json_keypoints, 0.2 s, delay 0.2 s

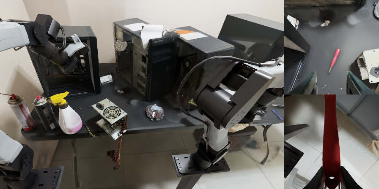R 93 -444 151, 24 6 -97, 61 -78 11, 18. L 337 153 241, 41 -53 -75, -84 -53 -8, 36. Camera -244 -3 566, 77 -15 -62, -14 -99 7
{"right": {"points": [64.7, -450.1, 267.2, 81.6, -428.7, 148.8, 104.8, -458.3, 152.8]}, "left": {"points": [288.7, 216.7, 330.8, 313.9, 138.5, 239.0, 360.8, 168.1, 243.6]}}

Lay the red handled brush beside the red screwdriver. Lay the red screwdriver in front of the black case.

{"right": {"points": [92.2, -384.4, 266.1, 112.4, -366.9, 148.7, 125.7, -381.7, 150.5]}, "left": {"points": [248.7, 261.5, 373.9, 282.2, 178.3, 289.4, 325.1, 214.1, 289.7]}}
